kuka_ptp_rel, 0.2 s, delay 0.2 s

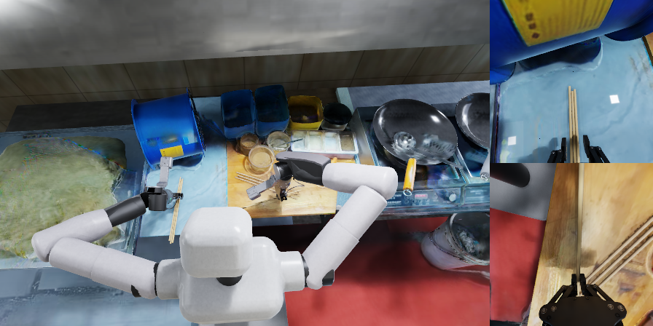R joints 121 43 -141 -112 38 32 48, 359 -195 37, 2 -1 -100, 97 25 2, 5. L joints -105 70 126 -125 -129 23 50, 391 247 35, 42 -4 -91, -9 -100 0, 29. Camera -137 -46 1193, 50 -1 -87, -5 -100 -2

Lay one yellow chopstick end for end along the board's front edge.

R: PTP_REL {A1 -0.05, A2 1.98, A3 0.28, A4 -0.81, A5 -6.95, A6 -6.67, A7 2.99}
R: GRIP(0.0)
L: GRIP(28.7)
